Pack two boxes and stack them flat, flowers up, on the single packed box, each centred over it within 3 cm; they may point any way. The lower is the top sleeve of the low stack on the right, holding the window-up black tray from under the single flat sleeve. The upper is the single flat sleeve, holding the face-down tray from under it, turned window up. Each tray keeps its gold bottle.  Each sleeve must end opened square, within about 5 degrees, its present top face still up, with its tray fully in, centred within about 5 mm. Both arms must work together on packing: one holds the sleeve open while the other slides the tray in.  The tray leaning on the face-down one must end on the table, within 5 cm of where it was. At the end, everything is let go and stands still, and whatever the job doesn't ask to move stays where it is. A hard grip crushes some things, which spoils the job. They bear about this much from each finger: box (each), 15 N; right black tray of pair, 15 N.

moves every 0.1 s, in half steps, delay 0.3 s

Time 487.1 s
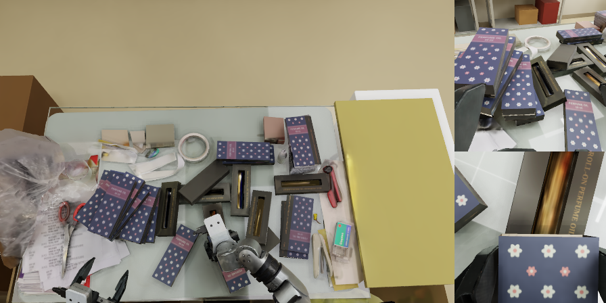C567 R491774300482589542591500541062e535733260 L430727277536524590593495464082e446737215

R497474503501500502495
R497474503500500503507
R497474500
R497474500
R497480500
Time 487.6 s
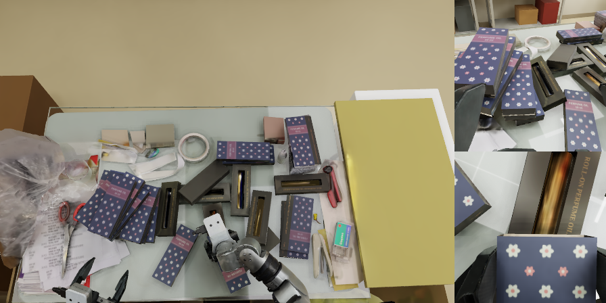C567 R491771300482589542591499541061e535733261 L430727277536524590593495464082e446737215

R498488501
R498494501
R498496501
hold
hold
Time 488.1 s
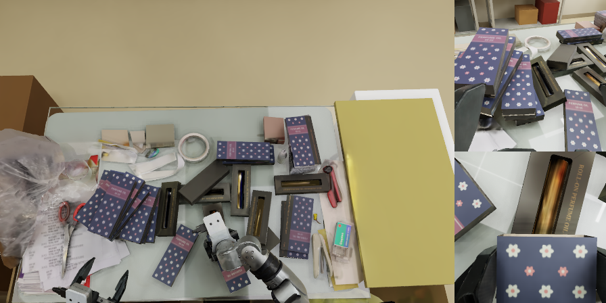C567 R491767299482589541591500541061e534733261 L430727277536524590593495464082e446737215

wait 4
R513496484500480500500
R524492466500460500500
R531490453500446500500
R527490445498440501500 Le495488478
R529494444497440500500 Le494484471
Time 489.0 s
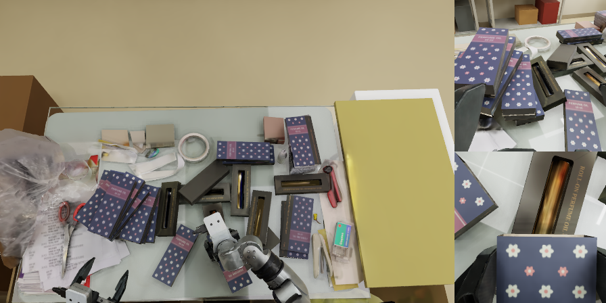C567 R493766299479589541589500546061e536732262 L430727277536524590593495464082e446737215

R531496444497442500500 L506496500
R535498449497444500500e571462500 L503496503
R538498452500446500500e578448502
R534500450500444500500
R524502445498444504500 Le495486478
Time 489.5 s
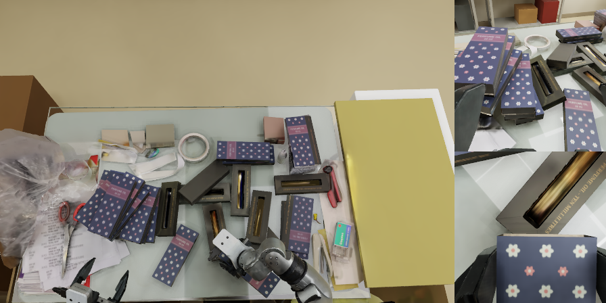C567 R499764287463589526560501580061e550728261 L430727277536524590593495464082e445735212

R529502451501444502500 Le495486478
R529502451501444502500
R529502451500442503500
R531504450500442503500
R529510454500446503500 L515508508494498502487
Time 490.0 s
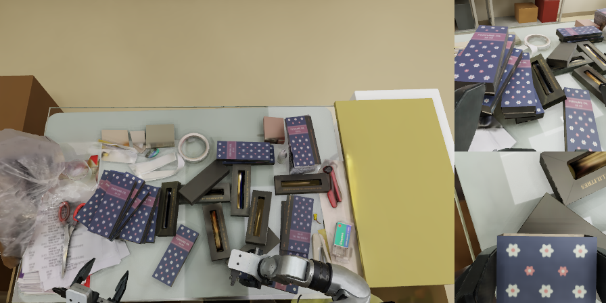C567 R509764277457590508522502597061e565715260 L430727276536524590593495464082e445734210

R527514458501450502500 L533518517490498503487
R521530472501466502500 L549524524487498506493
R520546486502480499500 L549528524484496506500
R515556495500492497500 L549526524484496506500
R513560500 L549526524484496506500e498500501
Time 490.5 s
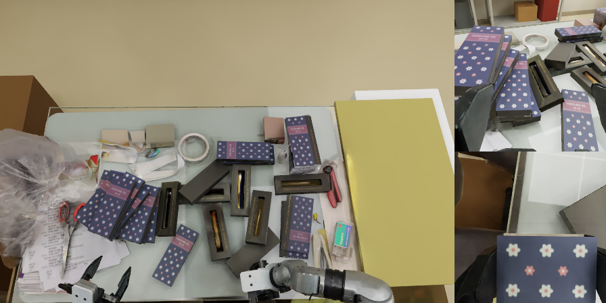C567 R515765267455589490483502598061e572705257 L434728279536526590593494465069e445734210

R513550502 L549528524485496507500e495500504
R514540504 L552528524484498506500
R514524504 L555526524485498505500
R511516501 L561524522485500505500
R511508501500502497514 L566520522488500502500
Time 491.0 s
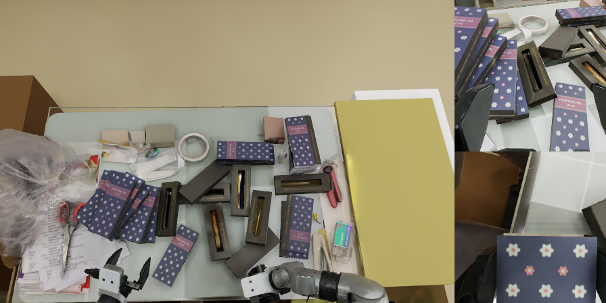C567 R515775265455589487476502597061e571709257 L443734284530538587595496469069e445734211

R510508499500502497508 L568518524489500499500
R511472501 L564520519489500499500
R514438504500504497500 L561522516486500502500
R513426518500518503512 L557528512485500505500
R516438528499530508512 L556530510485498505500
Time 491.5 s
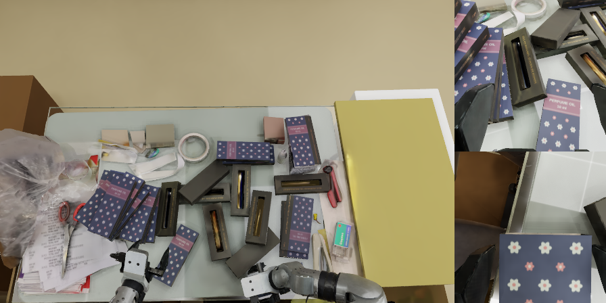C567 R516776265456589487476502597070e571709256 L454740291526549583596497472069e433728214

R526456546501546510507 L548536507483496504500
R531466561502556514500 L545536506483496504500e520522557
R531472568502560514500 L544538505483496504500e522518547
R538476575503562513500 L544536505484494503500
R539480574503562513500 L545532506487492503500
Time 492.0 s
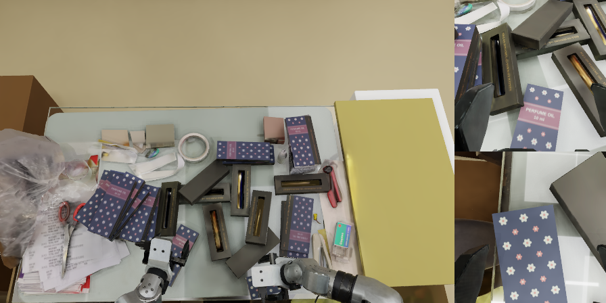C567 R521764271452588497496502600081e575700253 L465744295522556580597498475069e435734229

R542484574503564513500 L542532503488494505500
R545488577503564513500 L541534502488494505500
R548490578505564512500e504510486 L537532503490492503500
R551494578505564512500e501518489 L534530503491490505500
R551496578503564510500 L534528503494488505500
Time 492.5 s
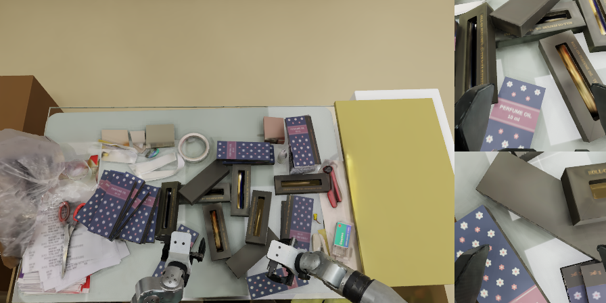C567 R528761284448583520540503592081e577697248 L474751297517565574598497479069e443739237

R553496581505564509500 L533528501494488505500
R554500575503564510500 L533526501495488504500
R557502573503566510500 L531526500495488504500
R558502574503566510500 L531526497497488503500
R558504574503566510500 L530528493497486503500
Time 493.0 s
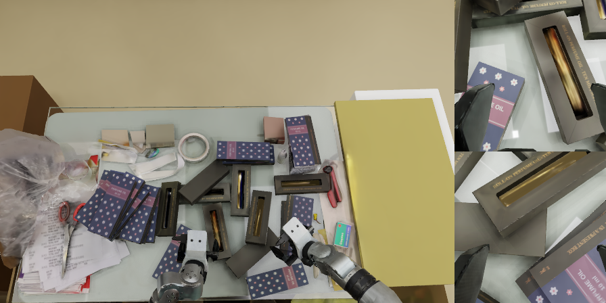C567 R536761299455578543576508565081e577701247 L482758296510571570599498487069e452742239

R559504576503566510500 L529528491497486503500
R562504576503566510500 L531528490500486503500
R564506575503566510500 L529528488500486503500e540502476
R550500549504544505500e483528511 L523514493501492502500e527502485
R536494527504524499500e493514501 L514500501e507500499
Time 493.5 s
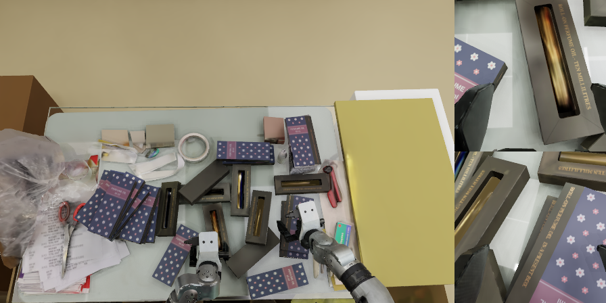C567 R544764313473575560596516524081e574708250 L487766295501575567600499499069e458743237

R540496534504530502500 L516506497504496502500
R534498531503526500500e489514512 L519506494e503500500
R529496522503518500500e492508506 L517500496e498500504
R523490512503508497500e500498500 L511492501e491500511
R532500531503526503500 L519504494502496496500
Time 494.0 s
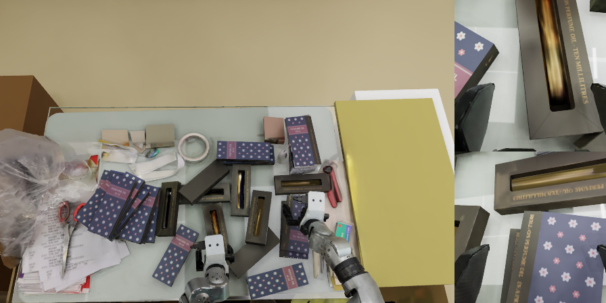C567 R550766322486574566598521497081e571714253 L489770293495576565600501506069e462743235

R529500528503526503500 L522506492
R527496522504520502500 L517502496
R523490509503508497500 L511492501
R518492509503506497500 L511492501
R514490507 L511490501
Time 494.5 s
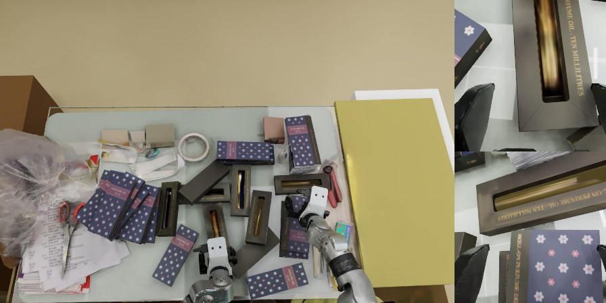C567 R552768325493574567596523485081e568717255 L491772292493576565600501509069e461743235

R515490508 L511490501
R511492507 L508492501
R507494505 L504494502
R503496503 L504496502
hold
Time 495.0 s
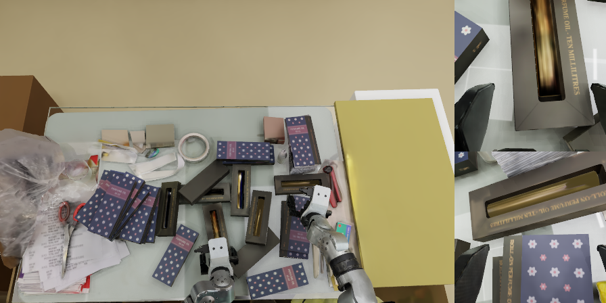C567 R554767326495573568596522483081e568716255 L492772292494575565600501509069e462743235

hold
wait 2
Re500500500 Le497500505
R501510502 L501502507500492500500
R501510502e496506501 L500504506498492501500e503500510
R500518503 L499508508497488503500
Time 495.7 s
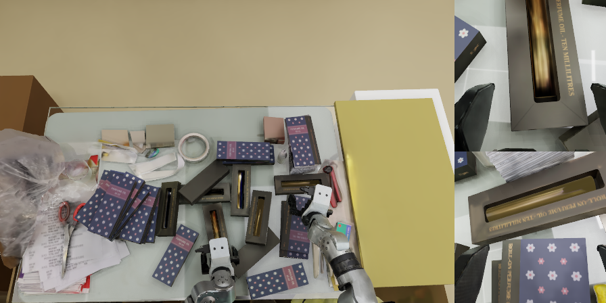C567 R554766327496573568596522483081e568716255 L492771292494575566600500509069e462743235

R494524500 L498508510498490501500
R496528501 L499512508497490500500
R496520498e491510502 L498508504497494500500e501500507
R496520498 L498506507500494500500
R495514497 L497506503
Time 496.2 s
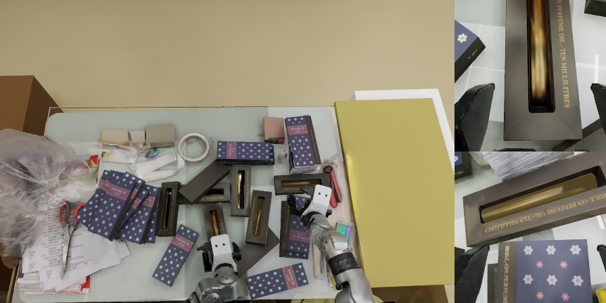C567 R555769327496572569596523482081e567718256 L493772294490575566599500515069e464743237

R493512498500496500500 L497514500
R487506498500494500500 L500516500
R486508496497494500500 L497516500
R485506497497492500500 L497516500
R483506496497490500500 L497516500
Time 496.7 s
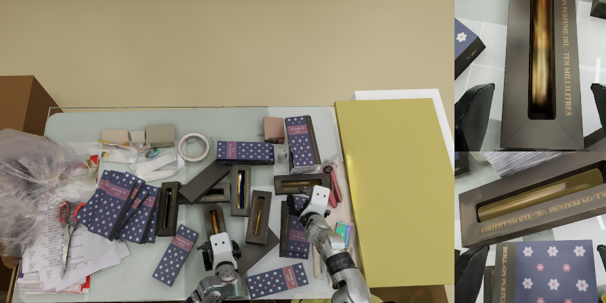C567 R554771328496572569596523482081e565719256 L493773295488575565598500518069e464743238

R485508495497490500500 L496518498
R488508495497492500500 L496514498
R492508497 L496508498
R493508495 L496504498
R495512494 L496504498
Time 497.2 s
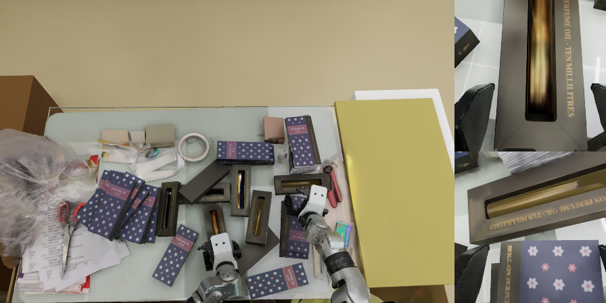C567 R552771328492572569596523486081e565719257 L493776295488575565598500518069e464743238

R493514495 L496504498
R493518495 L496504498
R495518497 L497502500
R495516497
R495516497
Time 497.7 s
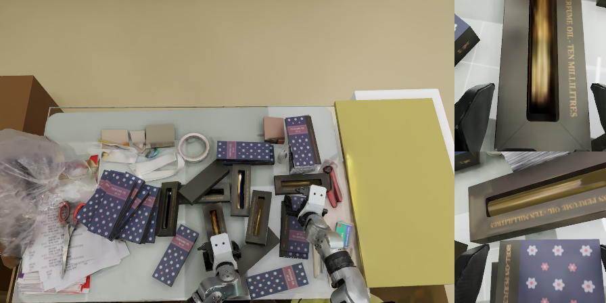C567 R552772328492572569596523487081e565719257 L493776295488575565598500519069e464743238

R493514498
R492510497
R492508497
R489506496
R490508495498498494500
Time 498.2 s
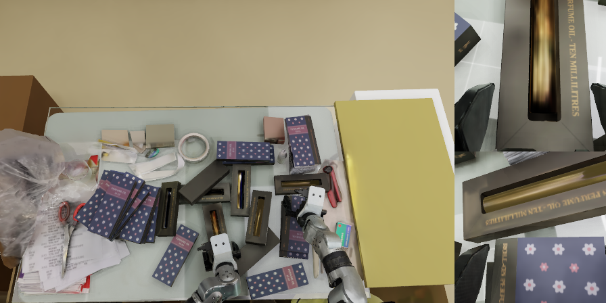C567 R552774328492572569596523487081e564720257 L492777295487575565598500519069e464743238

R492510497497498487500
R490510498497496484500
R492510497497496484500
R493508495497496490500
R492504497499496496500
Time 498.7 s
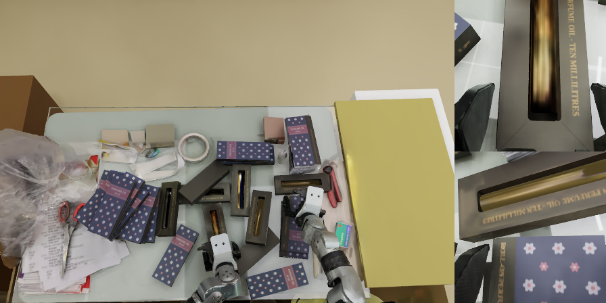C567 R552775328496573568597519486081e563721258 L492777295487575565598500518069e464743238

R490504498
R489504496
R492506497
R492504497
R496504498
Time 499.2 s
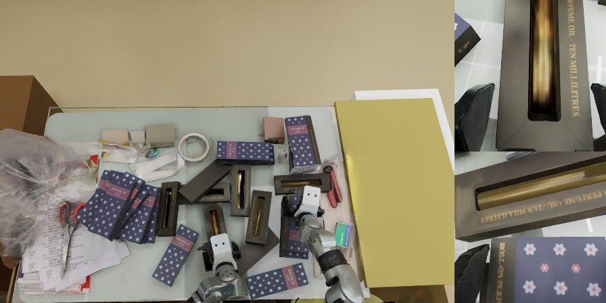C567 R552775328499574568598514487081e563721258 L492777295487575565598500518069e464743238

hold
hold
hold
hold
R502500499500500500495 L500500500500498500495
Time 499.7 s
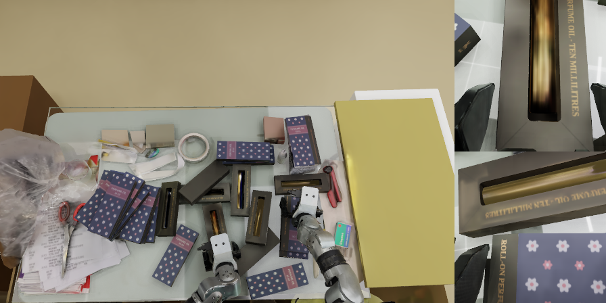C567 R550776328498574567598513488081e562721258 L492777295487575565598500518069e464743238

R502500499500500500495 L500500500500498500495
R502496499499502493494 L500500500500498500494
R503492497497502484494 L502500499500500500494
R502490499496502480494 L500500500500500500494
R499488498496500480494 L500500500500500500494
R499492498498500486494 L500500500500500500494
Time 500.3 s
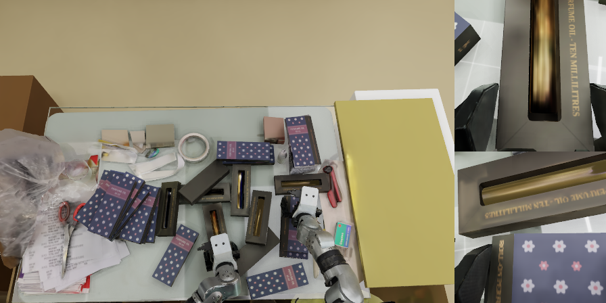C567 R551776328500574567599511487074e562721258 L492777295487575565598501519062e464743238

R497496497499498493494 L500500500500500500494
R498498501500498497494 L500500500500500500495
R497498500500498500494 L500500500500500500495
R500498500500500500494 L500500500500500500507
R500498500500500500494
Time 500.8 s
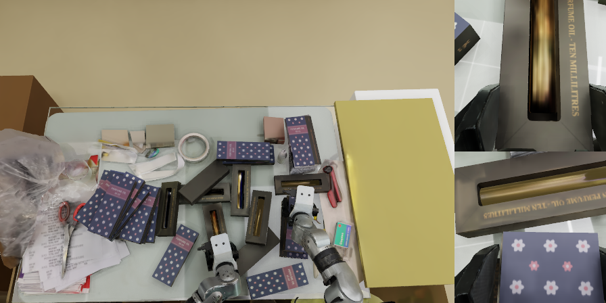C567 R551774327509575566599501486065e562721259 L493777295487575565598500519056e464743238

R500488500500500500495 L500488500
R500478500500500500495 L500478500
R498480501500500503507e507494499 L503480500e503500503
R497480503 L503478500
R498476501 L503474500
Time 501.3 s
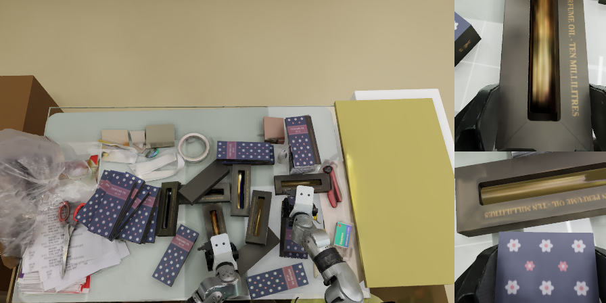C567 R551773327509574566599499487061e562720259 L492776295487575565598502518056e464743238

R498480501 L503478500
R497488503 L503488500
R498496501
R500494503
R498494504
